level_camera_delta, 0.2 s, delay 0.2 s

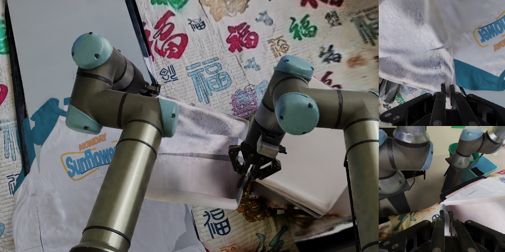R 128 1032 289, -30 76 -58, -95 -17 27, 9. L -112 1049 529, 27 95 15, -94 24 24, 10. Camera 1300, 0 92 39, 100 0 0

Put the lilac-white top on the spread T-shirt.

R476510497499499500491 L473507497501499500490
